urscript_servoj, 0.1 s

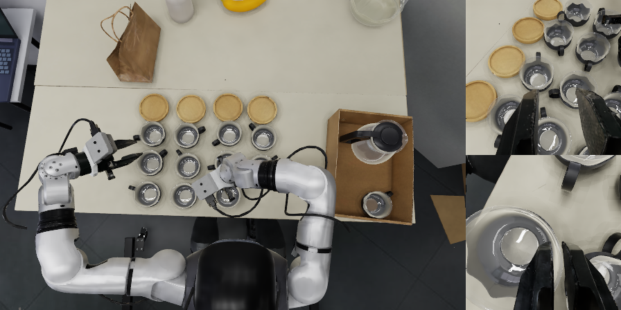R joints -109 -25 101 -4 60 33 40, 204 52 70, -20 27 -94, 85 53 -2, 5. L joints -53 105 -54 15 -74 2 -74, 274 248 212, 41 -72 -56, -87 -49 1, 26. Camera 142 1 896, 18 2 -98, 3 -100 -1
servoj([-1.9097, -0.4334, 1.7640, -0.0719, 1.0558, 0.5787, 0.6972]) # right
rq_move(240) # right
servoj([-0.9255, 1.8411, -0.9418, 0.2619, -1.2964, 0.0348, -1.2902]) # left
rq_move(173) # left

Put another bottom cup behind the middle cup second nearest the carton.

servoj([-1.8982, -0.4059, 1.7628, -0.0574, 1.0394, 0.5747, 0.6748]) # right
rq_move(255) # right
rq_move(172) # left
